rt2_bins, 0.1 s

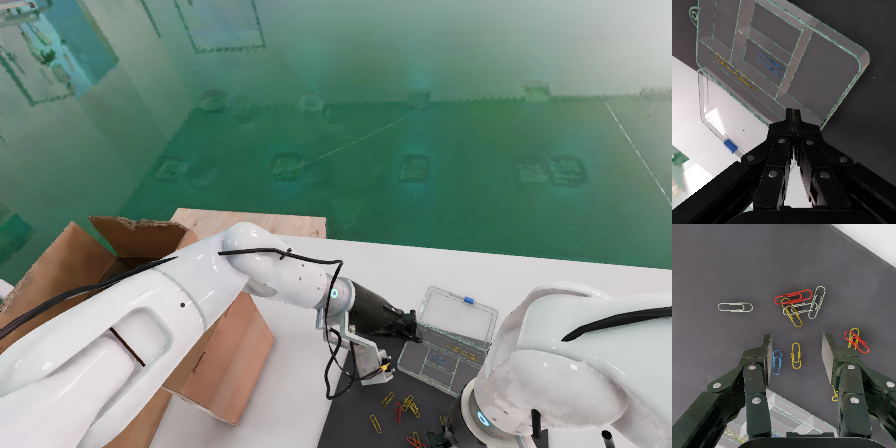R 342 -69 48, 0 2 -100, -42 91 2, 40. L 507 12 36, 19 -55 -81, -14 81 -57, 0. Camera 225 20 713, 60 25 -76, 26 -96 -12

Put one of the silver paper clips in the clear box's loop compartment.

0 125 128 127 128 128 138 144 128 128 128 128 128 128 255
